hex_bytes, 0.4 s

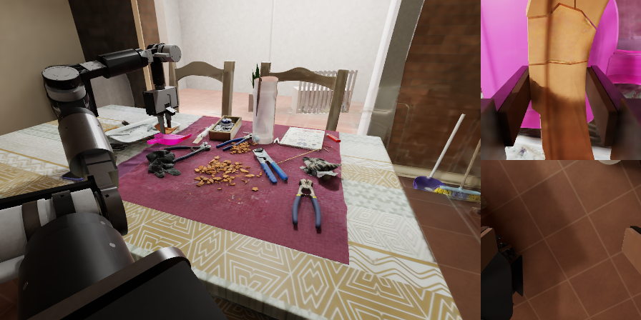R 539 230 -290, 19 96 22, 65 4 -76, 74. L -309 332 908, 0 100 0, -39 0 -92, 32. Base. Head 50 28. Camera 387, 0 46 89, 100 0 0

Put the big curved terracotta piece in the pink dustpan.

8008008008008008000007C47C592E807800818A38800800800800800
